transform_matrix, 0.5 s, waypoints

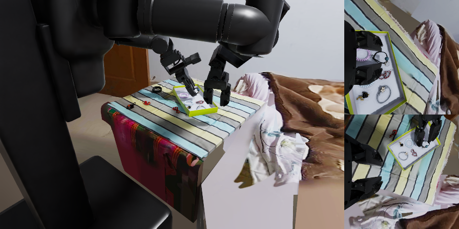R 440 -257 117, 32 12 -94, 34 -94 0, 34. L 594 -35 44, 51 -26 -82, -71 -67 -23, 39. Camera -368 -674 622, 65 54 -54, 64 -77 0
right matrix: 0.884 0.343 0.318 0.440 0.322 -0.940 0.118 -0.257 0.339 -0.002 -0.941 0.117; gripper: 0.034
left matrix: 0.491 -0.706 0.510 0.594 -0.697 -0.670 -0.257 -0.035 0.523 -0.229 -0.821 0.044; gripper: 0.039

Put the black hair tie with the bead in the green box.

right matrix: 0.884 0.342 0.318 0.440 0.321 -0.940 0.118 -0.257 0.339 -0.002 -0.941 0.117; gripper: 0.035
left matrix: 0.494 -0.698 0.518 0.597 -0.688 -0.678 -0.258 -0.036 0.531 -0.229 -0.816 0.033; gripper: 0.054
